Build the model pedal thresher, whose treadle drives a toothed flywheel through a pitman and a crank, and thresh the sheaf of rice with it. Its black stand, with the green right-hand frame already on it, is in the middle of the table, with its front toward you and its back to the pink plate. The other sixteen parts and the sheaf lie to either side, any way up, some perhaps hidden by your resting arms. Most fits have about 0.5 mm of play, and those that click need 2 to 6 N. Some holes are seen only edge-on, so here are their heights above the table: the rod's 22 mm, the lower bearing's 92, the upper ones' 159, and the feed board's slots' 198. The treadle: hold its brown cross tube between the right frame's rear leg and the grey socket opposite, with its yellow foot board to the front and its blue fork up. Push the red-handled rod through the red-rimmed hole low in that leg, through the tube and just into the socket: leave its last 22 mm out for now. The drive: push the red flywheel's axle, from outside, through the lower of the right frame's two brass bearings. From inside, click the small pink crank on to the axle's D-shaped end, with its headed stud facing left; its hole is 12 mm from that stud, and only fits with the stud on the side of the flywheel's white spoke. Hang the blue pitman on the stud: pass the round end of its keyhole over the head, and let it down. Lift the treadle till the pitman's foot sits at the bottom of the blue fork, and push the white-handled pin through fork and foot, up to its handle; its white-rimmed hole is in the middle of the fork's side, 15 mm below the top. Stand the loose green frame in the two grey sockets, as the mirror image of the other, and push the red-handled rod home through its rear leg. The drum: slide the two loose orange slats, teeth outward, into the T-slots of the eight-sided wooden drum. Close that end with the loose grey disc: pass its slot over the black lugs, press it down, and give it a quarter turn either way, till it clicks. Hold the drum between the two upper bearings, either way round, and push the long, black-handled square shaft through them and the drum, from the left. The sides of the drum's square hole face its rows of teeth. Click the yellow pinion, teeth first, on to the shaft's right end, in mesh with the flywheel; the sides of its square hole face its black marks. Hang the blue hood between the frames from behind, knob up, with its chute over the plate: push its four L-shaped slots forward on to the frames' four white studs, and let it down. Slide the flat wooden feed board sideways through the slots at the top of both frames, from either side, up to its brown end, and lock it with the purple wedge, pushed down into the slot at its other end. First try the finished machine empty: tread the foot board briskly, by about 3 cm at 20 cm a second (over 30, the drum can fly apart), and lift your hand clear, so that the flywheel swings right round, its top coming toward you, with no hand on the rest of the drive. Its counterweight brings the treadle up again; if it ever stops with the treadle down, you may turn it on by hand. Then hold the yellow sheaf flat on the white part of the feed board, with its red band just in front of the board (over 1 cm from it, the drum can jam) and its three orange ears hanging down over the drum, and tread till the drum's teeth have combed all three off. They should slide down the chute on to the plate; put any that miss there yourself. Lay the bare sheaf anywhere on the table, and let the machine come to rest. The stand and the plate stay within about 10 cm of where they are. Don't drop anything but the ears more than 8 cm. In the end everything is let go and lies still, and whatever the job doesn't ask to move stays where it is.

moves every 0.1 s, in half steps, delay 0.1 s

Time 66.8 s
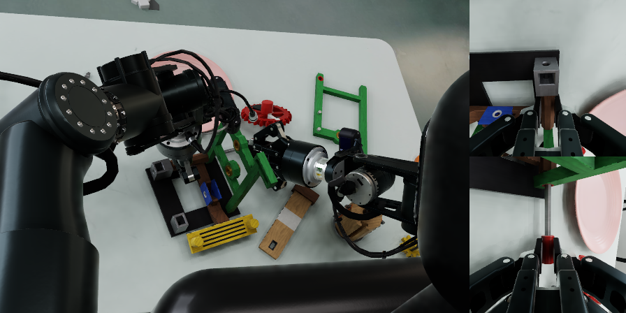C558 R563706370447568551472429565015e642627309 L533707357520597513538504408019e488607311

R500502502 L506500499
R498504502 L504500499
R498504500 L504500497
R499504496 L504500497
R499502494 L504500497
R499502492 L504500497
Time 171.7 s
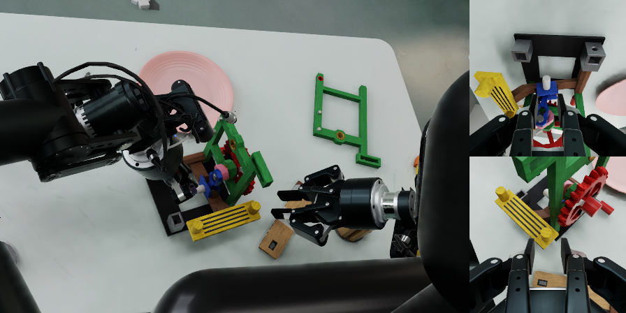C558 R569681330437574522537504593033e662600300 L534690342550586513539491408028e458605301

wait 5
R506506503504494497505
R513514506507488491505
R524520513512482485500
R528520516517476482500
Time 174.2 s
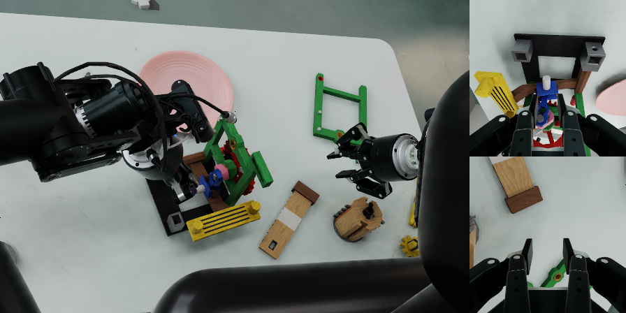C558 R606692360476591534440458568037e656592307 L534690342550586513539491408028e458605301

R552512545512476471500
R552512545512476471500
R550512547512474471500
R550514547510474471500
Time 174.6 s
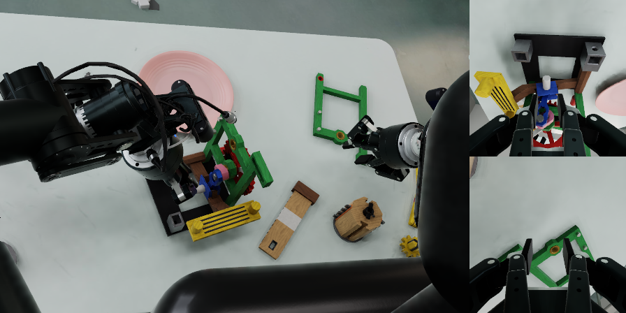C558 R617695370489591539421468552037e653592310 L534690342550586513539491408028e458605301

R546512549510474471500
R542512546510476473500
R523508527504486484500
R519508525504486484500
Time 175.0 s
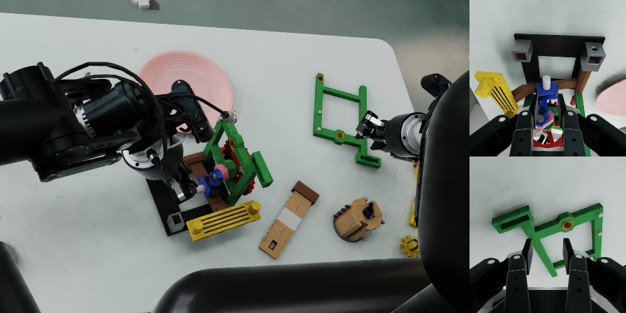C558 R625697378498590544410480538037e649593313 L534690342550586513539491408028e458605301

R522508529505480480500
R519508527504482482500
R513508524504486486500
R509508519502486488500
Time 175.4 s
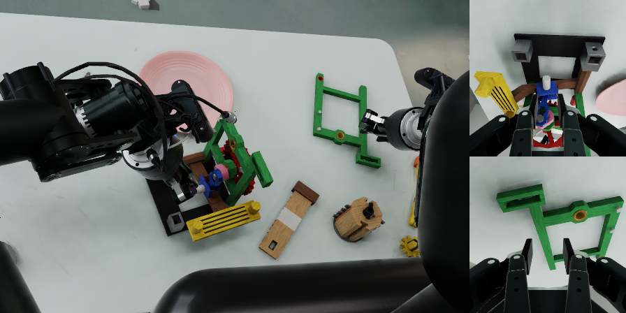C558 R629698384503588547404490526037e646594316 L534690342550586513539491408028e458605301

R508510515501488490500
R506508513501490492500
R505508509501492492500
R503508508501492492500
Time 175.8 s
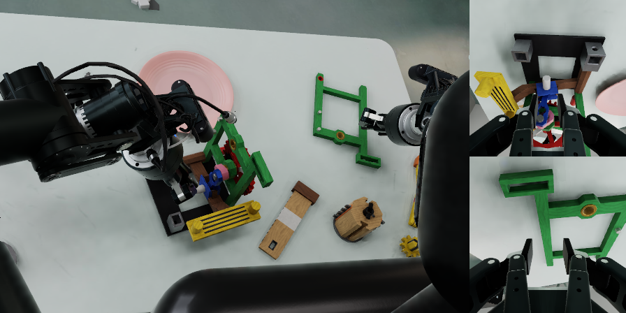C558 R631699387506587549402496519037e644595318 L534690342550586513539491408028e458605301

R503508510501490492500
R505508511501490492500
R503508504501494496500
R500506498
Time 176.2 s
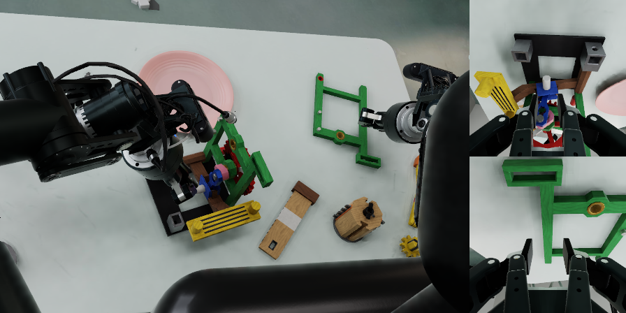C558 R631699389507586551401500513037e642597319 L534690342550586513539491408028e458605301

R500504498
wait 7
R501514508
R502526514
R501522508
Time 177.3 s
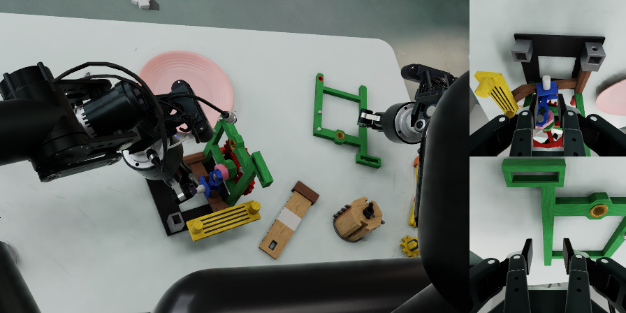C558 R632702391507586550401500513037e641599319 L534690342550586513539491408028e458605301

R499518508
R499516510
R499516510
R499514508
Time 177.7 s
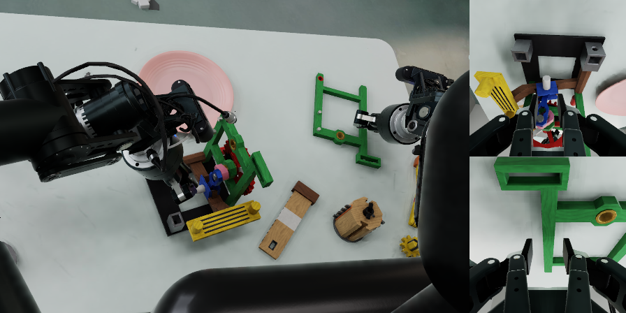C558 R632706392507586550401500513037e639602320 L534690342550586513539491408028e458605301

R499510506
R499510506
R499512506
R499514506
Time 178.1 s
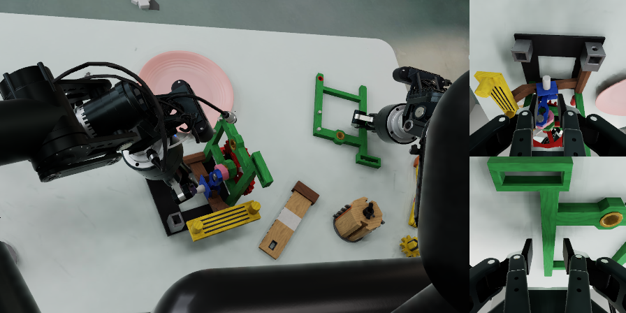C558 R632708394507586550401500513037e637605321 L534690342550586513539491408028e458605301

R499508504
R498502502500500500463
R498500502500502500463
R498500502500502500476
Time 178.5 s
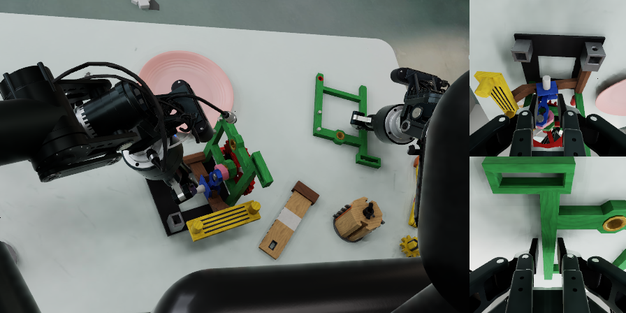C558 R632709394507586550401500513014e636606321 L534690342550586513539491408028e458605301

R498500502500500500486
R500500500500500500486
R500500500500500500486
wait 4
R500476500 L490480503504502497509
R498454500 L481460507511504495509
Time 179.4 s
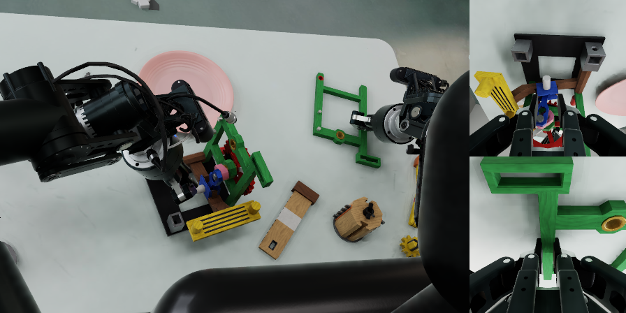C558 R632708393507587549401501513014e637605321 L534689341551585513538492408031e456603300

R484450496497504508490 L474444517517504494506
R472462486494508515490 L477434521519504493500
R472472486496508516490 L479442519517502494500
R466474483494508515490 L483440522519502494500
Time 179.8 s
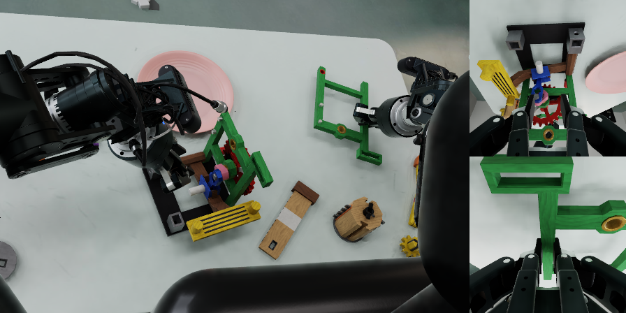C558 R627701391502588547402493517014e640598320 L530677345555581522535501406037e450598296

R455472476491508519490 L486436526521504493500
R449470477493506521490 L486432530523504493500
R451466473491506521490 L488434531523504495500
R449464471489506521490 L492432531523504495500
